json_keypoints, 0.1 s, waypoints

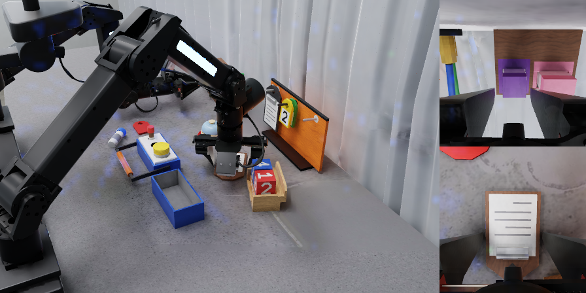R 481 -68 14, 16 21 -96, 81 -59 0, 82. L 569 289 72, 98 -18 1, 18 98 0, 43. Camera 23 -833 611, 41 74 -53, 87 -49 0
{"right": {"points": [461.6, -93.6, 129.5, 439.4, -38.2, 13.6, 521.7, -97.9, 13.9]}, "left": {"points": [450.9, 310.4, 71.1, 574.6, 320.0, 72.1, 563.5, 258.3, 72.3]}}

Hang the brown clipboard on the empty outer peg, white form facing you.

{"right": {"points": [461.7, -94.3, 130.0, 439.7, -38.8, 14.3, 521.3, -97.9, 14.3]}, "left": {"points": [444.3, 308.0, 77.9, 567.8, 318.8, 72.0, 557.1, 256.3, 74.2]}}
